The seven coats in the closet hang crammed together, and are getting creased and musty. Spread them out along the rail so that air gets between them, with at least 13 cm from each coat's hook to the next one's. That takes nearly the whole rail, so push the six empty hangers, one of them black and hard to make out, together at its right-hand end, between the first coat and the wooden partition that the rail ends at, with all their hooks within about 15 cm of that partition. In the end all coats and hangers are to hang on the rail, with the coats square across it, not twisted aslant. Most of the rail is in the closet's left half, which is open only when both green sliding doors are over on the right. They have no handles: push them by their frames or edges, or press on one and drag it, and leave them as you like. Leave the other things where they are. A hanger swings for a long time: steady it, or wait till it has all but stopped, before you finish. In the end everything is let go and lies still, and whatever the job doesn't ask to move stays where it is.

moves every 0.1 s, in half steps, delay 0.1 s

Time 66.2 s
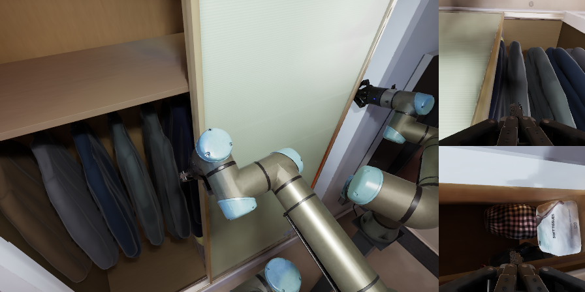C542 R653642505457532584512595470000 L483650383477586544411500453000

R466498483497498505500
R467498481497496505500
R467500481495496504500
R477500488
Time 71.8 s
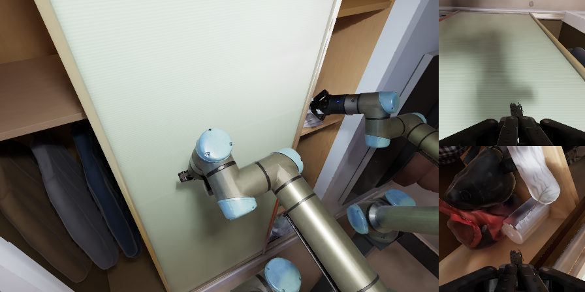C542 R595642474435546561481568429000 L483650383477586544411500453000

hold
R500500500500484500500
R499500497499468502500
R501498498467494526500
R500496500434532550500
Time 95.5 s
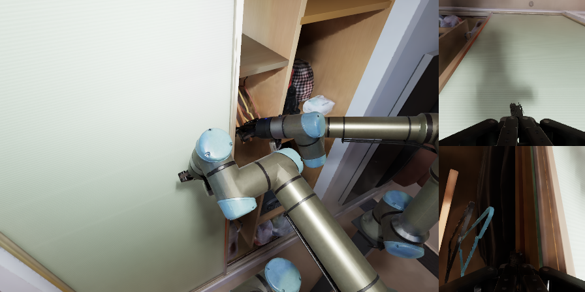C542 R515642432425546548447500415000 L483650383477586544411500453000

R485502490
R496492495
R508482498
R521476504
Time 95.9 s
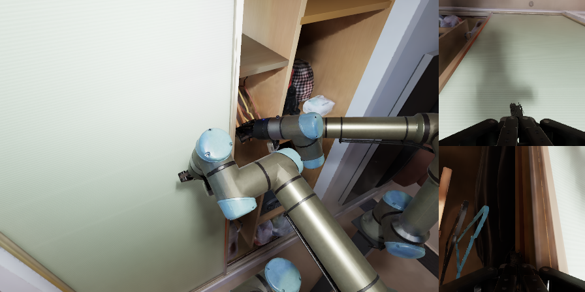C542 R514641431425546547447500415000 L483650383477586544411500453000

R521474504
R522476507
R517480504
R509488504
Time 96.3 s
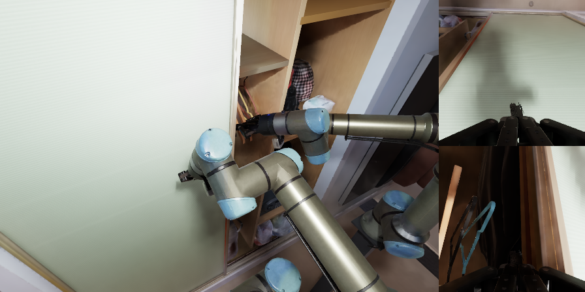C542 R518637432425546547447500415000 L483650383477586544411500453000

R503496499
hold
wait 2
R513508501498500499500
R552528505493504493500
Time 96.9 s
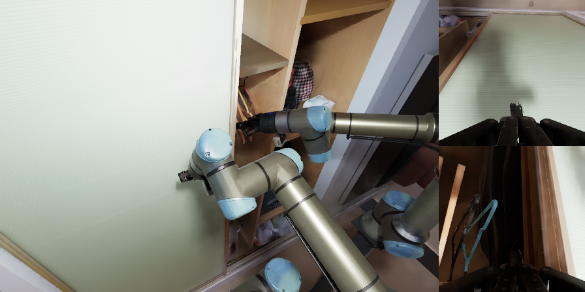C542 R519636432425546547447500415000 L483650383477586544411500453000

R606562509486512484500
R659594505477520476500
R699626498474524471500
R728652486470528469500
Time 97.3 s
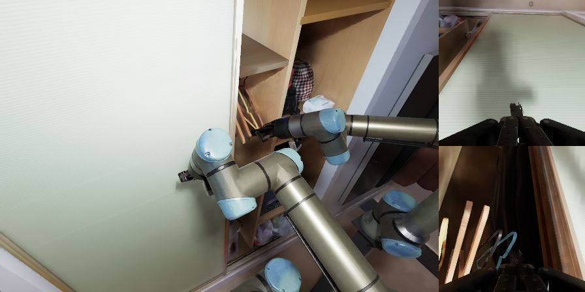C542 R540649433435559548440498420000 L483650383477586544411500453000

R740674472468532468500
R739684459468534468500
R720682451470532469500
R687664450474528474500
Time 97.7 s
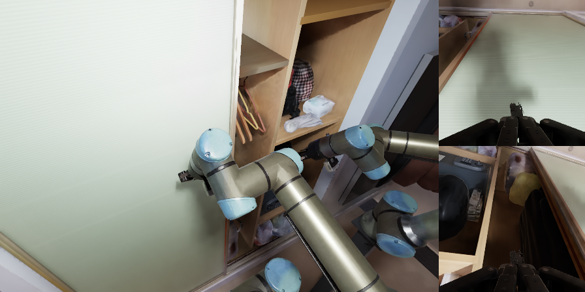C542 R583681427459579544425498434000 L483650383477586544411500453000

R643632456480522480500
R589584469489514488500
R538538486496506495500
R509510497
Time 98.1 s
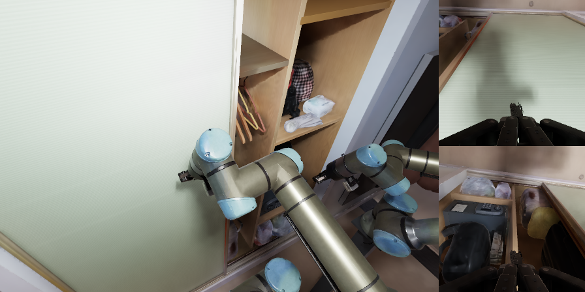C542 R607702420474588539417500444000 L483650383477586544411500453000

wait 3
L505500503
L515500514497504501500
L530500527497508501500
L545500541496512502500
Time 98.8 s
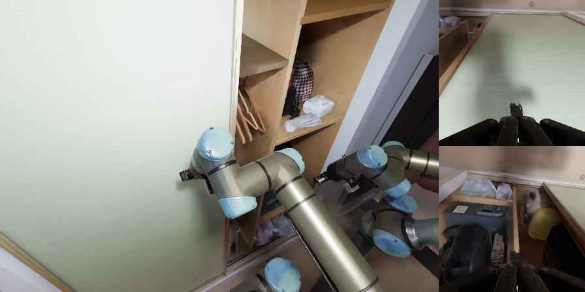C542 R608703420474588539417500444000 L485651384477587544411499455000

L560498551498512503500
L575498558498516503500
L585496560500518504500
L595496559501520506500
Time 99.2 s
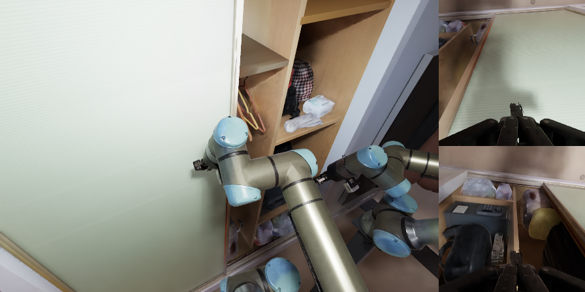C542 R608703420474588539417500444000 L496650394479587545407497463000

L602494556503522507500
L607492552503522507500
L606490547504522505500
L606488542507522504500
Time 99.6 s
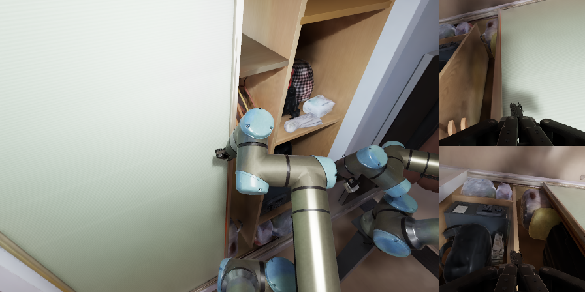C542 R608703420474588539417500444000 L515649404482586549403494476000

L599486535508520503500
L594488528507520504500
L582490520508516503500
L570488514508514503500
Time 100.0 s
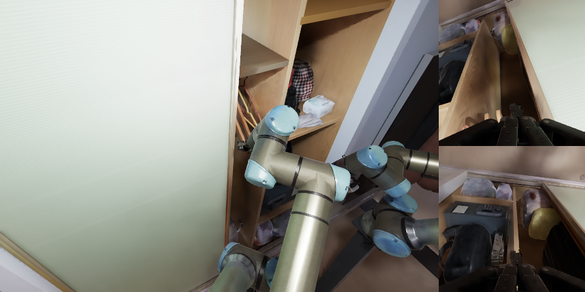C542 R608703420474588539417500444000 L533647410487583554401492488000

L550492511506510502500
L532496506502508501500
L513496501
hold
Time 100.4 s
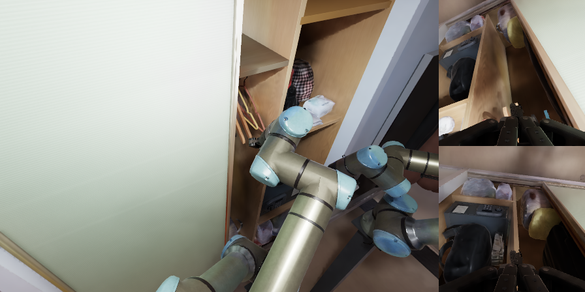C542 R608703420474588539417500444000 L541645412490581558401492495000

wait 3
L500496507503498499500
L498488525507496500500
L495476552513492501500
L489468579518488505500
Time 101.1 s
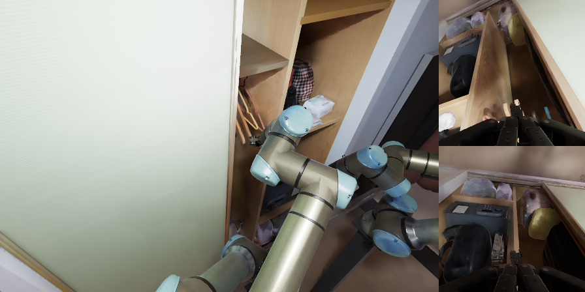C542 R608703420474588539417500444000 L541644415489579560401492493000

L485458600524482506500
L476450615529478507500
L465446625531476508500
L450446629532472509500
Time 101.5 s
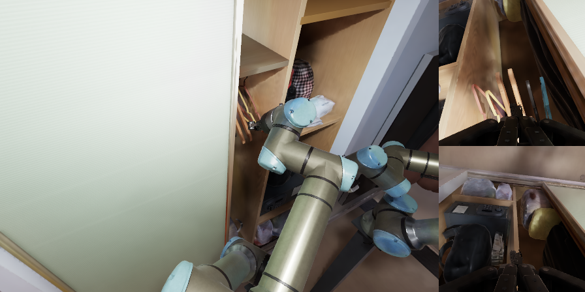C542 R608703420474588539417500444000 L538636433479569570402491480000

L439448627534470510500
L427454620534466510500
L418460609533466512500
L410470594533464512500
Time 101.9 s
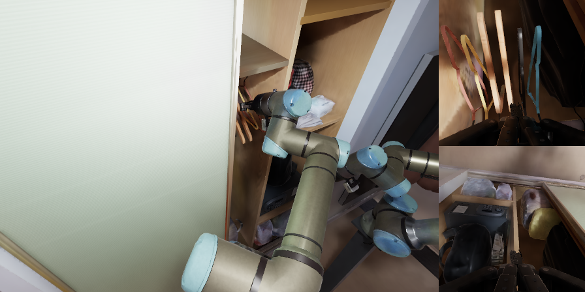C542 R608703420474588539417500444000 L527627456461551577409491460000

L407478578531464511500
L408488562528464508500
L412494548523468508500
L421502534522472507500
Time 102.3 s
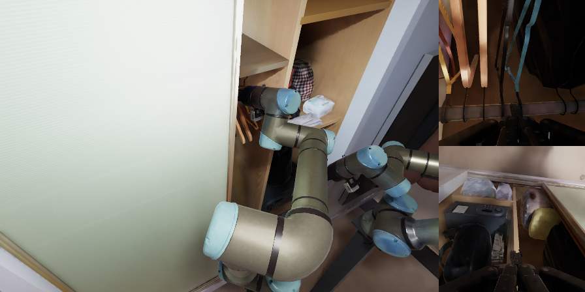C542 R608703420474588539417500444000 L510623470441533574421495439000

L432506520517476506500
L449508512514482504500
L468504505508488503500
L486502503503494502500
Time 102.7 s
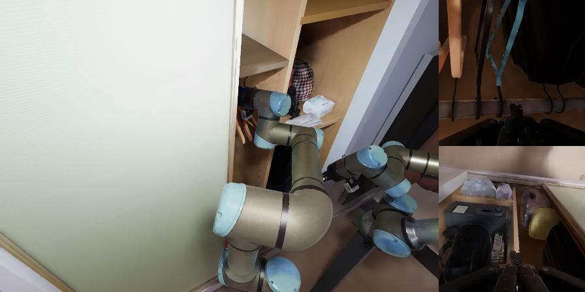C542 R608703420474588539417500444000 L499623474430523568430500428000

L494500501
hold
hold
hold
